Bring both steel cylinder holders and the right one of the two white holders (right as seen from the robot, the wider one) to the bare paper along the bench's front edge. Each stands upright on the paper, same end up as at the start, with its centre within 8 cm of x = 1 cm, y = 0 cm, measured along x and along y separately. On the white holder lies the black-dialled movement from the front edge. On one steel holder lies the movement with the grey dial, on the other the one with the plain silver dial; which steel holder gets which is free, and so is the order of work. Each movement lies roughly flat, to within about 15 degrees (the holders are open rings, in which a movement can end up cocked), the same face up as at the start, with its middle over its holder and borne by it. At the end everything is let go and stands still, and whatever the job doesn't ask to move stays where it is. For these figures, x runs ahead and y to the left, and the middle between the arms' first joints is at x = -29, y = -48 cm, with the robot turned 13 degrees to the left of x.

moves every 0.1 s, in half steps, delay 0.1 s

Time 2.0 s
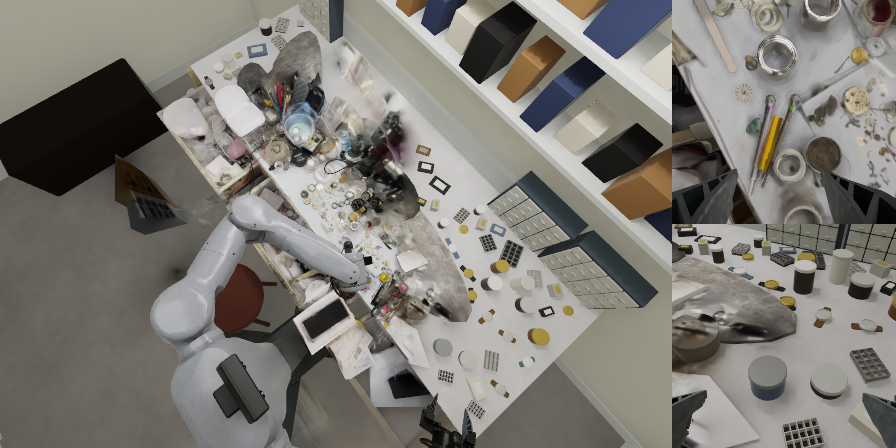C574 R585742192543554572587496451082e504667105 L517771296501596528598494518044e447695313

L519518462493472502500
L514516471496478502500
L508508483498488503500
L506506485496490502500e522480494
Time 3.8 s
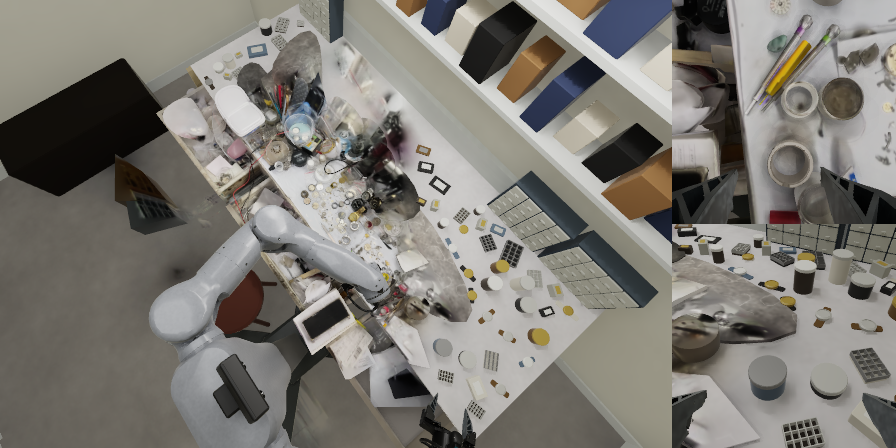C574 R585742192543554572587496451082e504667105 L523777284490598518587500550044e460695305

L510538497494478498500
L500538490491480498500
L498532489491486498500
L499524494496490499500
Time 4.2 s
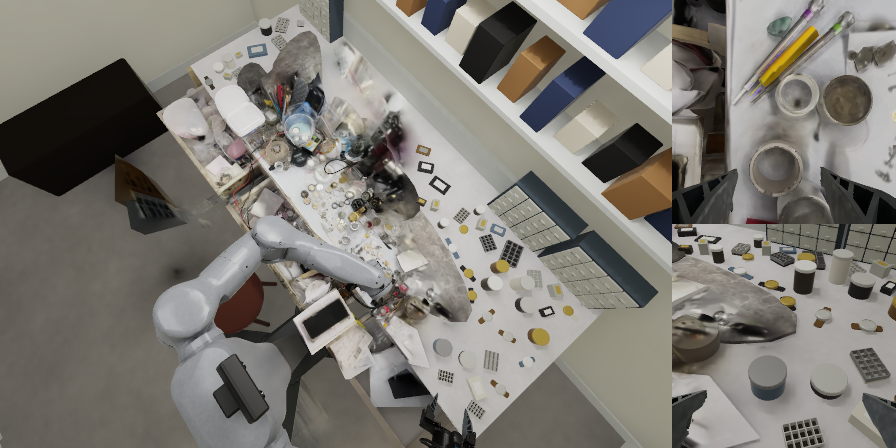C574 R585742192543554572587496451082e504667105 L525784285490599514580500560044e458705301

L501516498498494499500
L499514494
L500514497
L500512500
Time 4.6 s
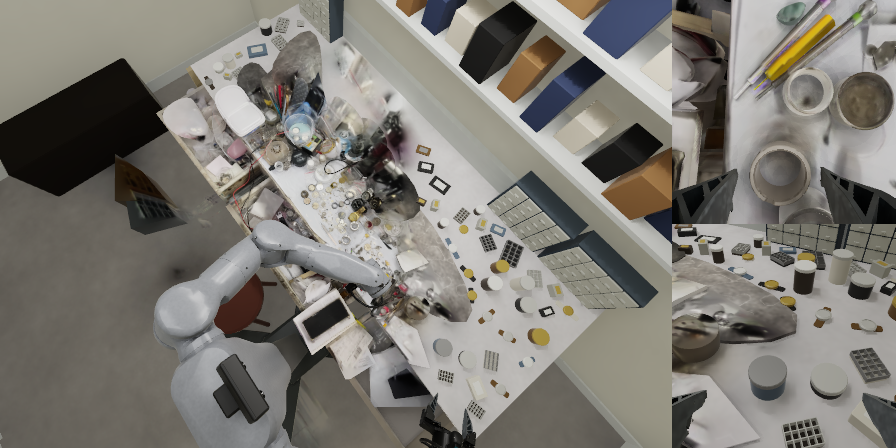C574 R585742192543554572587496451082e504667105 L525787284490599512577500563044e457709299

L500512500
L500508500
L500506497e505492504
L501504498e506490505
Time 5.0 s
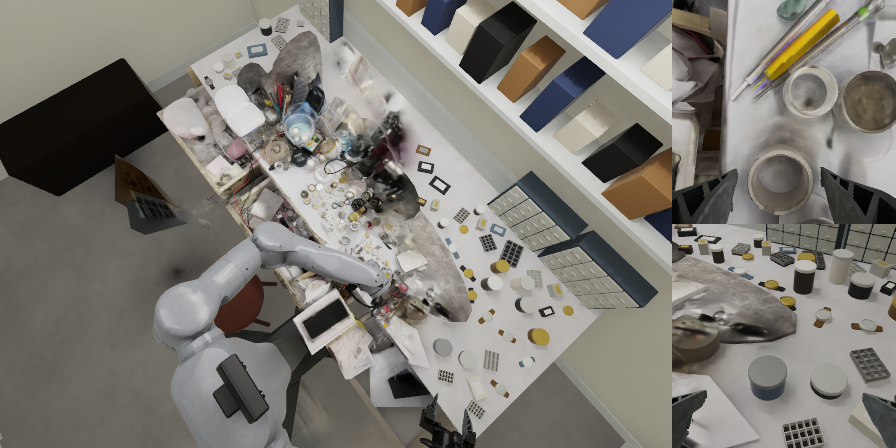C574 R585742192543554572587496451082e504667105 L525789284490599512577500563044e457710299

L499502504502500501483
L499502504502500501483
L500500500500500500490
L500500500500500500495
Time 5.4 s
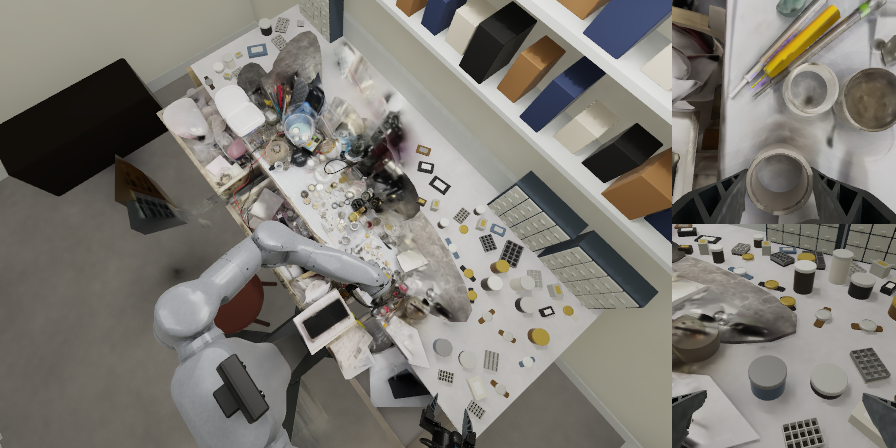C574 R585742192543554572587496451082e504667105 L525790284490599512577500563033e458708299

L500500500500500500495
L500500500500500500495
L500500500500500500505
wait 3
L500472500500510500500
L500444500500520500500
L484436531501522498500
L464444558501518498500e458442559
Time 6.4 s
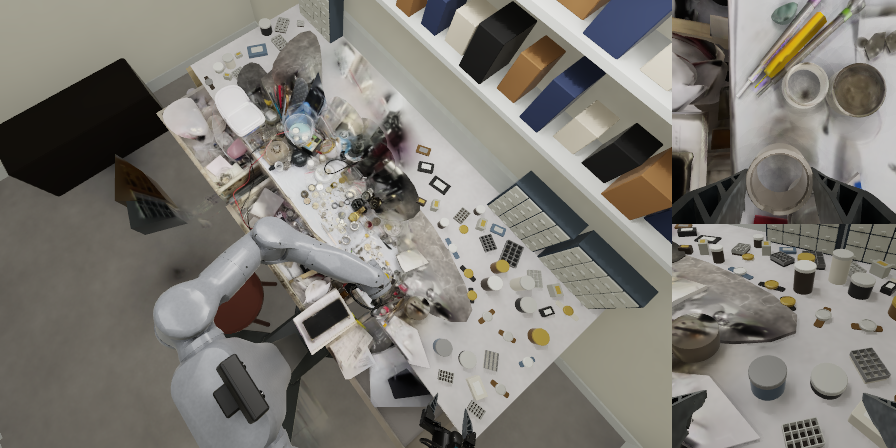C574 R585742192543554572587496451082e504667105 L524783284491599512583501556033e457705302

L452470571503514500500e450448557
L455486574506514499500
L452496564502512501500
L470498540500506500500
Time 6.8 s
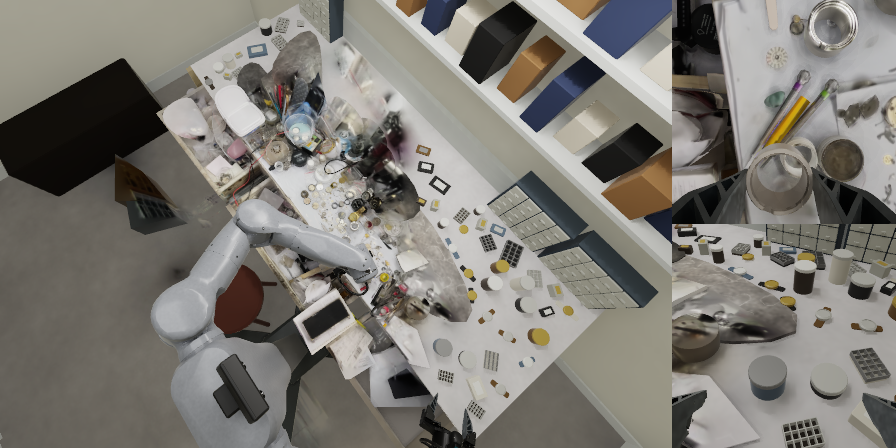C574 R585742192543554572587496451082e504667105 L516777296493599514589500546033e448697312

L472498541500506500500
L464498548500510500500e456478522
L452500564500510500500e444476525
L468500543500508500500
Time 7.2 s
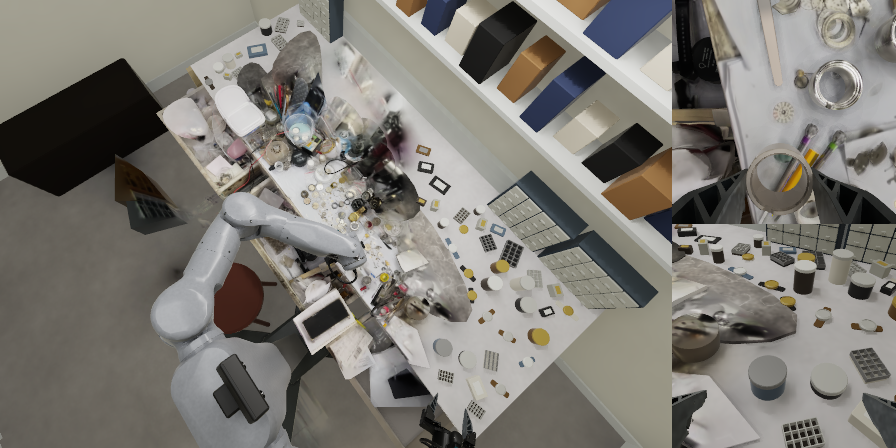C574 R585742192543554572587496451082e504667105 L509777305494599514592500540033e439695316

L469500542500506500500
L464500548500510500500
L453500562500510500500
L468500539500506500500
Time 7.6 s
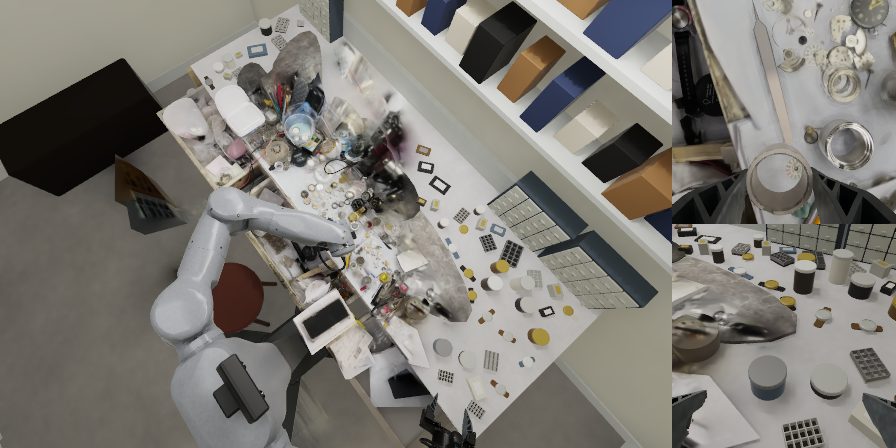C574 R585742192543554572587496451082e504667105 L502777315495599515594500533033e431692318

L468500539500506500500
L464498548500512500500
L450500563500510500500
L470500540
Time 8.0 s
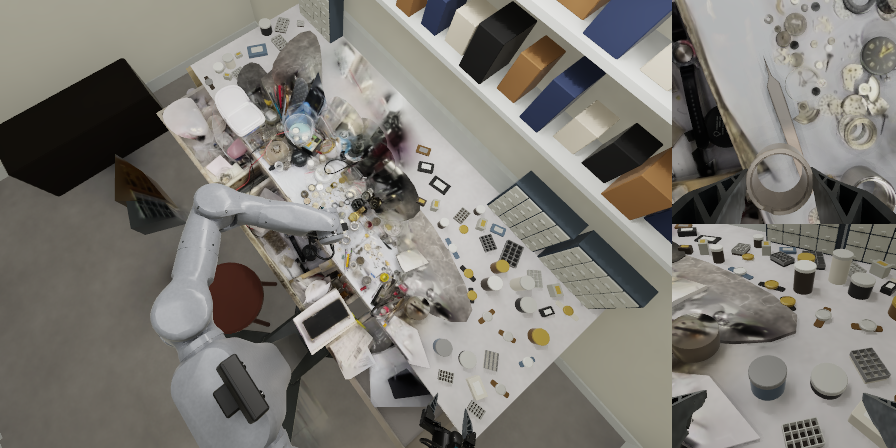C574 R585742192543554572587496451082e504667105 L495777324496599515597500526033e423690320

L468502539500504500500
L464506548500510500500
L450508563502510501500
L467506540
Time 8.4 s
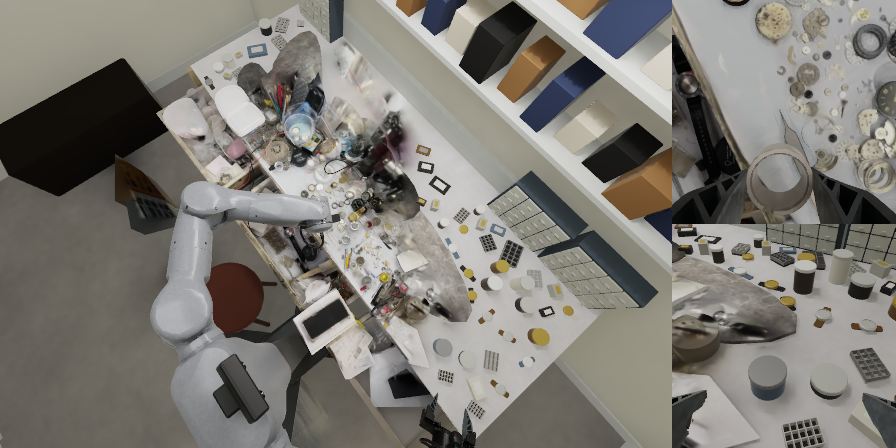C574 R585742192543554572587496451082e504667105 L489778333497599515598500519033e417688320

L477520528500504500500
L482532521500508500500
L476536522502506501500
L482528517500504500500
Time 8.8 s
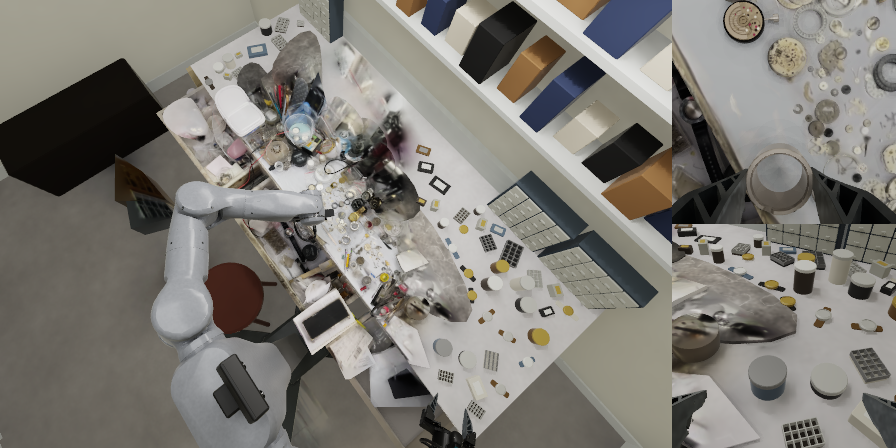C574 R585742192543554572587496451082e504667105 L485782339498599516599500514033e414687320

L485522514499504502500
L488518513
L492514511500502500500e494514495
L496514505e495514496
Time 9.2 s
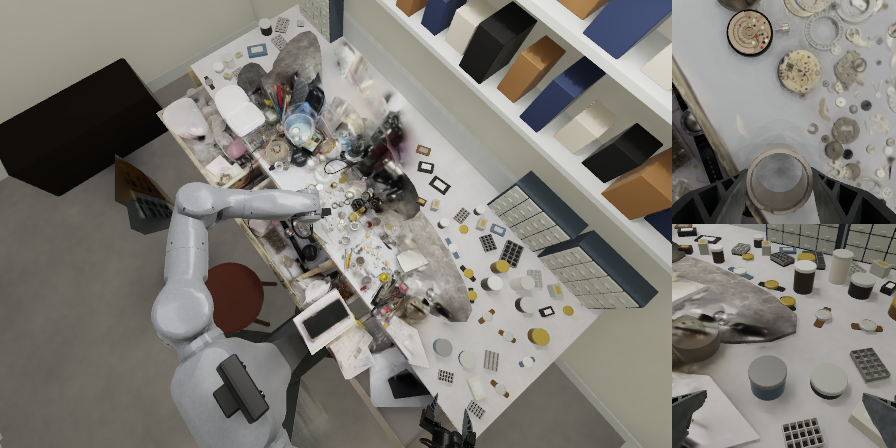C574 R585742192543554572587496451082e504667105 L482786341498599516599500511033e413688320

L498512499
L501512498
L501512498
L500514500
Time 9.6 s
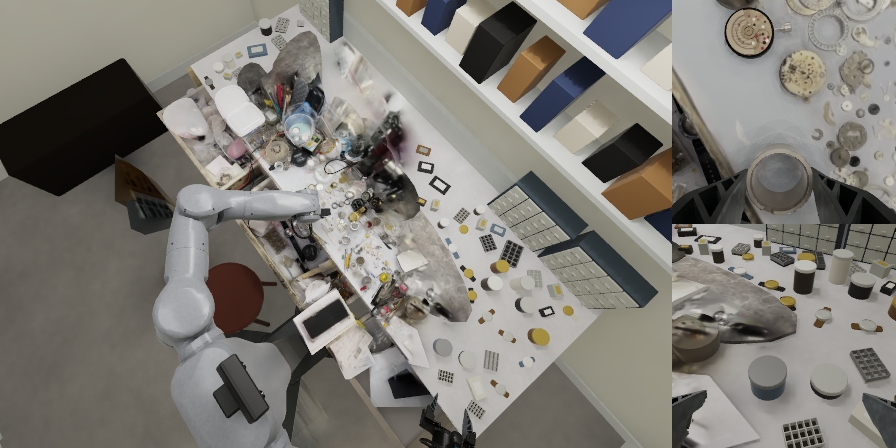C574 R585742192543554572587496451082e504667105 L482788342498599515599500511033e413690319

L500510500
L500504500500500500514
L501502498500500500512
L501502498500500500507
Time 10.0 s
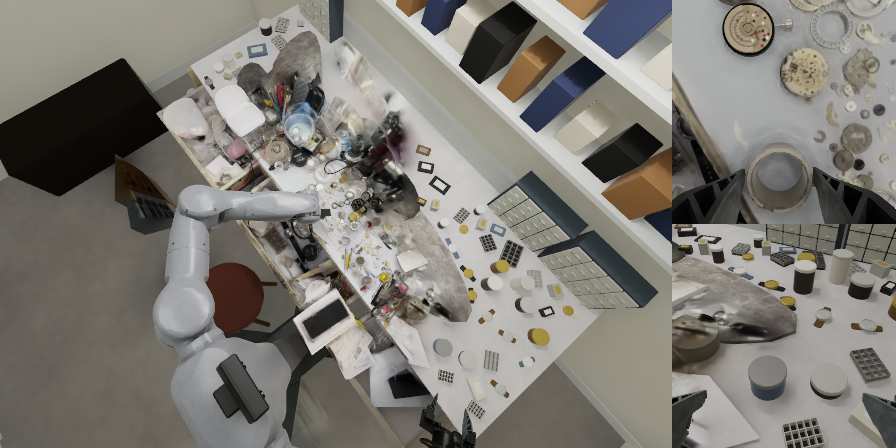C574 R585742192543554572587496451082e504667105 L482789342498599515599500511040e413691319

hold
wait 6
L500480500
L500460500
L498464516501486498494
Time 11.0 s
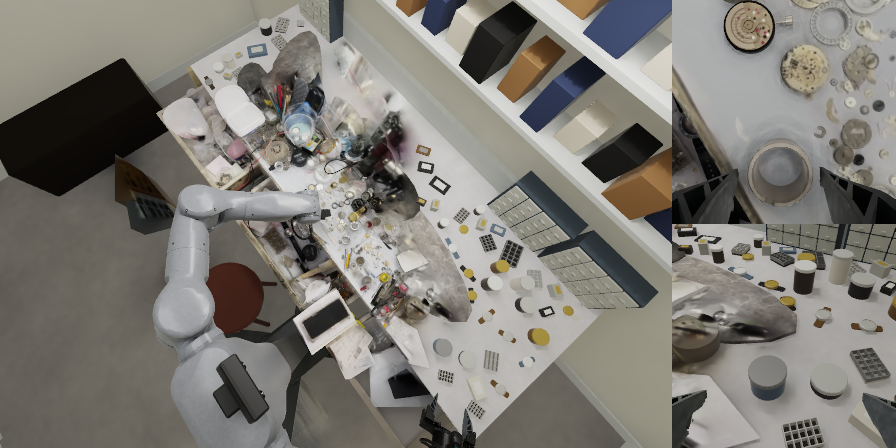C574 R585742192543554572587496451082e504667105 L482788341498599515599501511043e413690319

L493478530503470500494
L488490536503462502500
L492494537502462501500
L494496535503464500500
